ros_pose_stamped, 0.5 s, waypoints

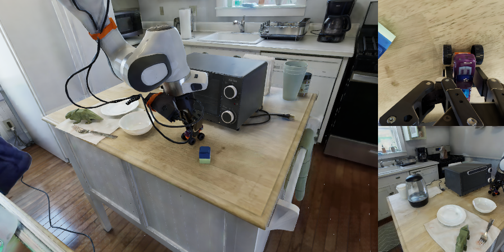R 541 -235 38, 19 -8 -98, 37 93 -1, 34. Camera 26 -559 442, 71 46 -53, 51 -86 -6
pose: {position: {x: 0.5412, y: -0.2350, z: 0.0382}, orientation: {x: 0.185, y: 0.977, z: -0.023, w: 0.103}}
gripper: {position: 0.0336}

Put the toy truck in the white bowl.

pose: {position: {x: 0.5389, y: -0.2330, z: 0.0462}, orientation: {x: 0.186, y: 0.977, z: -0.023, w: 0.103}}
gripper: {position: 0.0002}
